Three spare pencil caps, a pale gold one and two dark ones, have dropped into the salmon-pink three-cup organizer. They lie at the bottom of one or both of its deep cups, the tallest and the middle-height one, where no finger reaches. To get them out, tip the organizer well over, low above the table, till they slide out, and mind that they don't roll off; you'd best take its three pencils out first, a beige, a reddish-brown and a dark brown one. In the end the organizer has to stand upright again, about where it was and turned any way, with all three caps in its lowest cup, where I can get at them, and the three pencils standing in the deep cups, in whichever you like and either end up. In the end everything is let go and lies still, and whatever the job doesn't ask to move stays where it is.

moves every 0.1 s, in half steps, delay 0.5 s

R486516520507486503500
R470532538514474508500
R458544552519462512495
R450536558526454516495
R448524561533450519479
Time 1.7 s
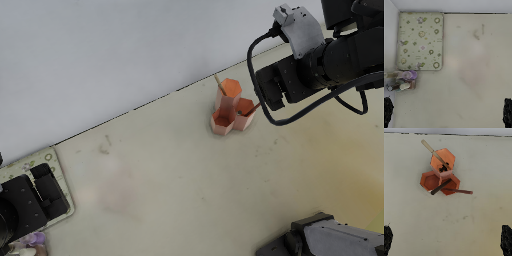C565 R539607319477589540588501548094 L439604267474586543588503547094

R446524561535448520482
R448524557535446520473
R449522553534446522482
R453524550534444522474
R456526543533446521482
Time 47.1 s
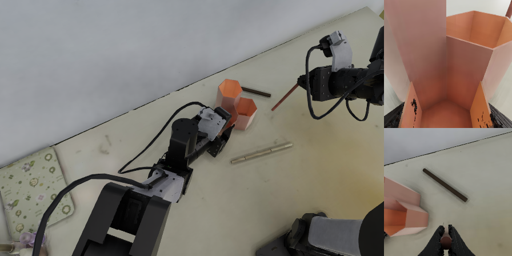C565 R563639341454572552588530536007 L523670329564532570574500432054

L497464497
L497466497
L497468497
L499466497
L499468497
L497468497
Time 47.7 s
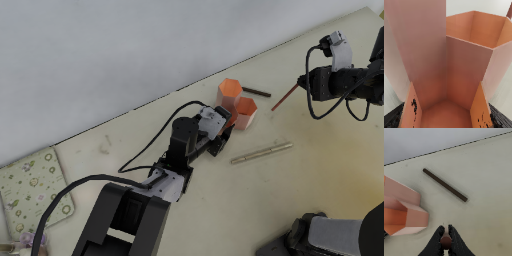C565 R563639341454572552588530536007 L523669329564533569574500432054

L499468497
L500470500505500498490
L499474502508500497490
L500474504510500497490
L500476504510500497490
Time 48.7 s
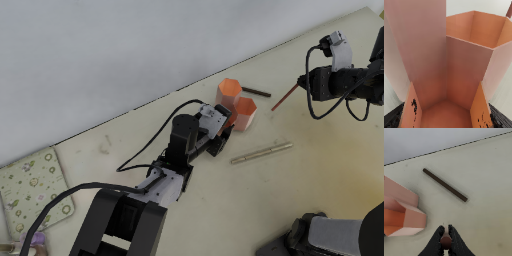C565 R563639341454572552588530536007 L523668329563536569574498433054

L501494503
hold
hold
hold
hold
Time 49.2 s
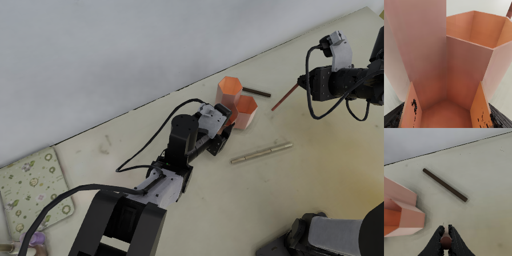C565 R563639341454572552588530536007 L523666329563533570574499433054

hold
L487474501499504514490
L476450501497506529490
L464440499496510543490
L454442503497512552490
L442468499493512557490
L436502488484512563490
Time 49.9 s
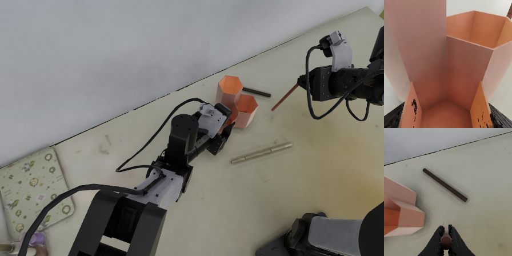C565 R563639341454572552588530536007 L523665329563533570574500433054

L435524475478512567490
L434526466477514566490
L432516461479514565490
L428506459482514564490
L426504454484514564490
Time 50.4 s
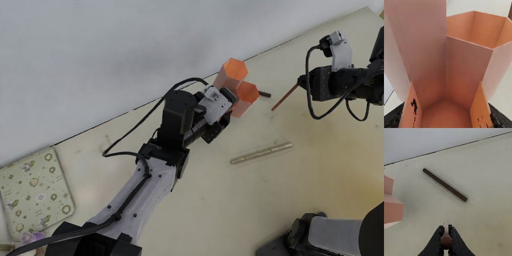C565 R563639341454572552588530536007 L516649330556548568566524428054

L424506451484514563490
L420510445484514564490
L419512443484514564490
L418514440484514564490
L416512440484514563490
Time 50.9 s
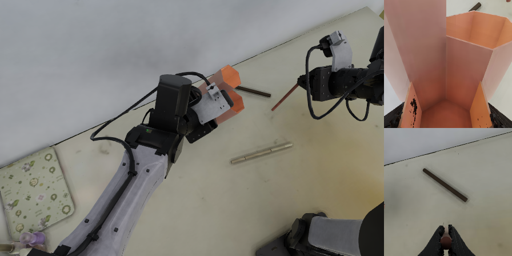C565 R563639341454572552588530536007 L507648326542567562550539423054

L416514435484512563490
L416522429482512564490
L414536417479512565490
L414548411477512566490
L416554407477512566490
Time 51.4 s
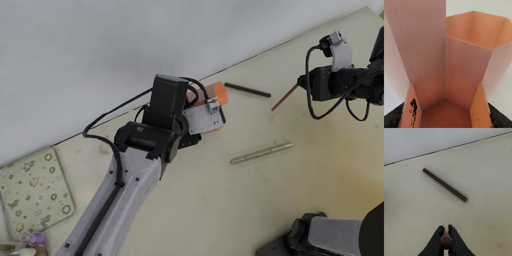C565 R563639341454572552588530536007 L496647319521579557527552419054

L420548413477512564490
L440538434479510550490
L460540448484508547490
L476548452486506548490
L491544456486504553490
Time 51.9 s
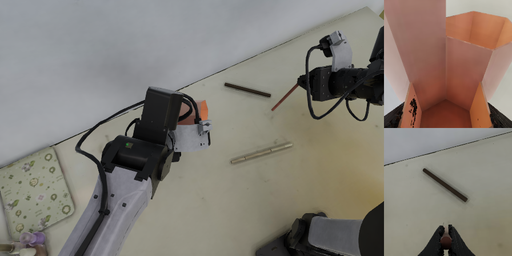C565 R563639341454572552588530536007 L481648307495583556501556417054

L499528470491502552490
L500512483496498548490
L495518485495496547490
L492524486492494544490
L492530488489494541490
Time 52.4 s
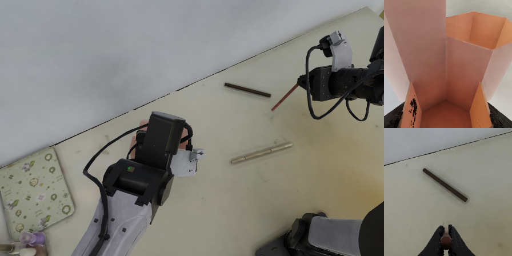C565 R563639341454572552588530536007 L477653300478581554485552416054

L492530488490494537490
L492522488491492535490
L494518489491492533490
L495518490491492533490
L492520486490494532490
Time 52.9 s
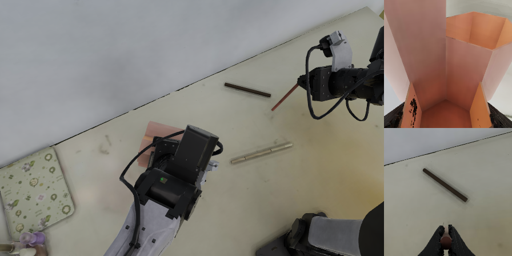C565 R563639341454572552588530536007 L481651299463572558472551419054

L491520484489494534490
L487520484487494529490
L484522485486494525490
L482522486485494522490
L482522485486494520490
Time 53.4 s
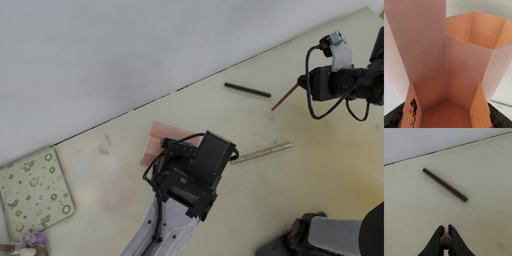C565 R563639341454572552588530536007 L483651299456567560467551420054

L482522485486494520490
L482524485484494519490
L485522483485496518490
L488516482486498514490
L489506485490498509490
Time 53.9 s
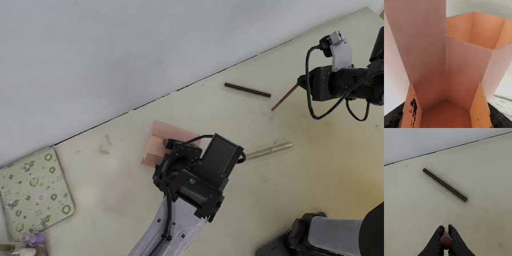C565 R563639341454572552588530536007 L483651299453564561466550421054

L494502489493500506490
L496502494
L497504497
L501504498
hold
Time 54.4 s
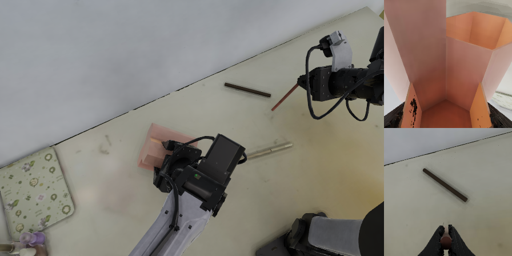C565 R563639341454572552588530536007 L482653298447563557464544418054

hold
hold
L504502500500500504490
L507502498501500509490
L509500499502500511490
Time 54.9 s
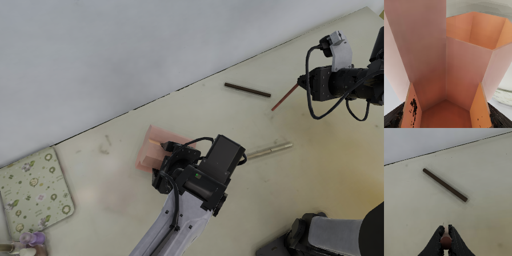C565 R563639341454572552588530536007 L481653297446563556464543417054

L509496499504500512490
L506490500506498513490
L504490500506496513490
L504490500506496513490
L501492498505496515490
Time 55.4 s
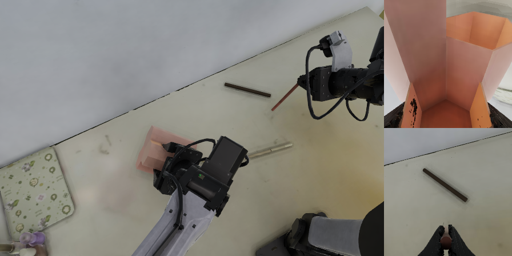C565 R563639341454572552588530536007 L482655297445562556461540417054

L501492498505496515490
L501492498505498515490
L503492497505498515490
L501494496504498517490
L503494497504496517490
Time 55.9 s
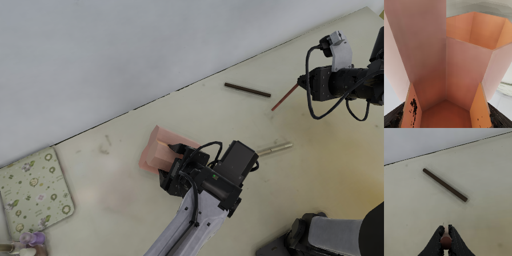C565 R563639341454572552588530536007 L485654297440556557458539418054

L503494497504496517490
L502492494504496517490
L500490494504498519490
L498490493502498518490
L498490493502498518490
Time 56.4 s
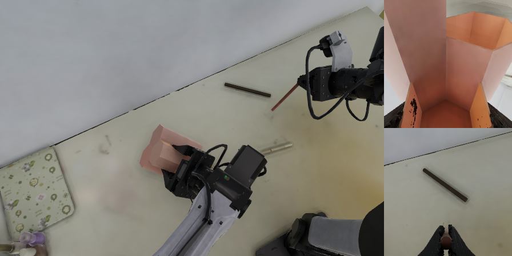C565 R563639341454572552588530536007 L487654297436550559454537419054

L500490496502498518490
L500490494502498518490
L498490493502498518490
L497492492502498518490
L497490492502498518490
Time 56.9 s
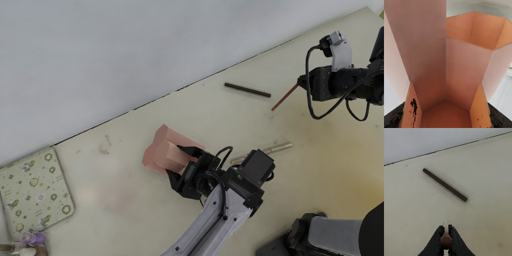C565 R563639341454572552588530536007 L489654297432543559452534420054

L497490492502498518490
L498490493502498518490
L498490493501498520490
L498492493501498520490
L497492490500498522490
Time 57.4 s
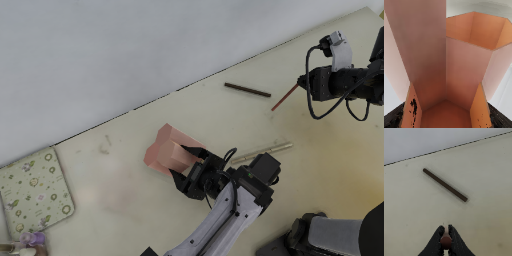C565 R563639341454572552588530536007 L491654297429536560449532420054

L495490490498500521490
L494488489498500521490
L484490492498500516490
L479490494497500514490
L472490495498500512490
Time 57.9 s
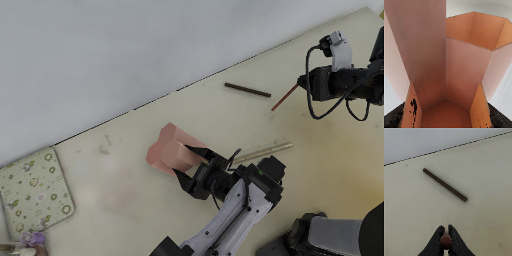C565 R563639341454572552588530536007 L493654297426531560448531420054

L463492496496500511490
L449488498496500509490
L439476502498498506490
L448470506
L453462510
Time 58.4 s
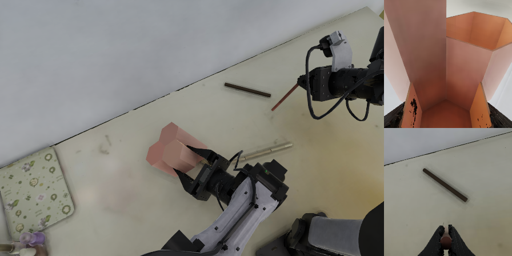C565 R563639341454572552588530536007 L493653297425525561445528421054

L461464506
L458468503
L460466504
L462468504
L465470501
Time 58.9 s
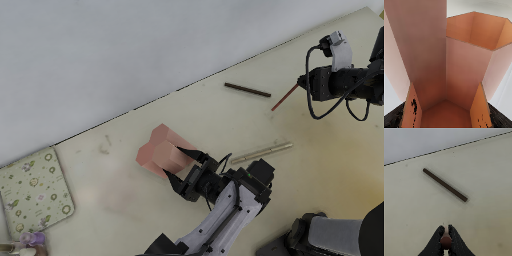C565 R563639341454572552588530536007 L487653297425525561445526421054

L463470501
L463470501
L466470500
L472474500
L477478498
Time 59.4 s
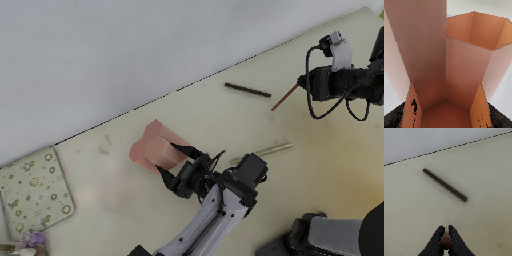C565 R563639341454572552588530536007 L483651298425526561444525421054

L478480496
L477482493
L477482493
L481482495
L490486498
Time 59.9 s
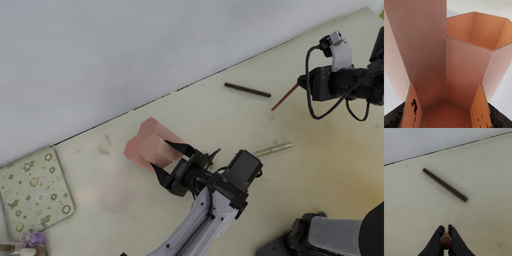C565 R563639341454572552588530536007 L481650299425525561443524421054

L496494499
hold
hold
hold
hold
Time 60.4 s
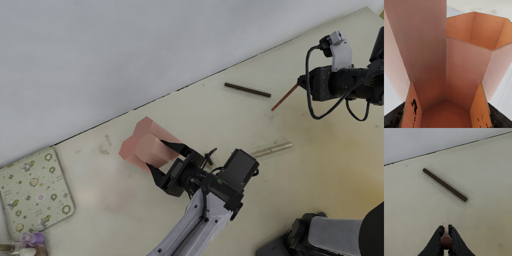C565 R563639341454572552588530536007 L478647298424525561445525421054

hold
L505486526499500485490
L511472549501498470490
L518470563503498454490
L525478563505498444490
L527508547497500441490
L530526539493502440490
L534530539494500438490
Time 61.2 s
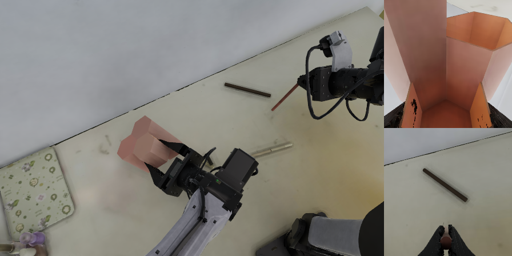C565 R563639341454572552588530536007 L478644302425527560448531421054

L538534540495500436490
L544538541494500433490
L547544540494500433490
L551546539494500433490
L554546538494500431490
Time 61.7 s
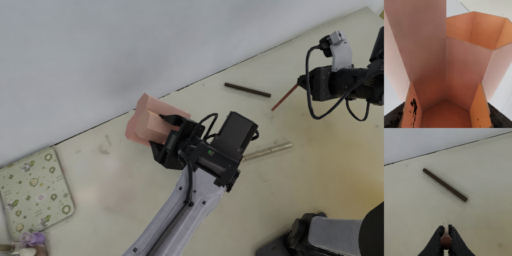C565 R563639341454572552588530536007 L481639310434545561461548422054

L558544538494500431490
L563542537497500430490
L567540537498500428490
L571538538498500428490
L574534542501500425490
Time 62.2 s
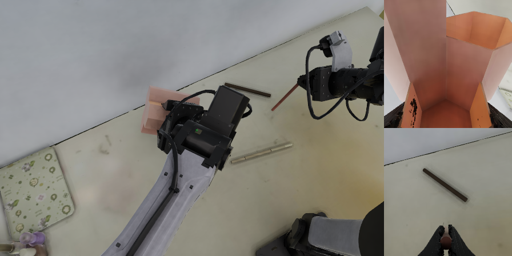C565 R563639341454572552588530536007 L485640317453565560483560422054

L578530543504500424490
L582526543504500422490
L586524544507500421490
L588526543507502421490
L587530540507502421490
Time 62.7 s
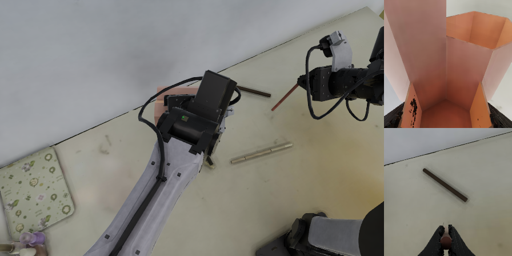C565 R563639341454572552588530536007 L490644321475577558506561421054

L588534534504502422490
L588530532505502420490
L588522532507502421490
L589516530510504420490
L587512530511504421490
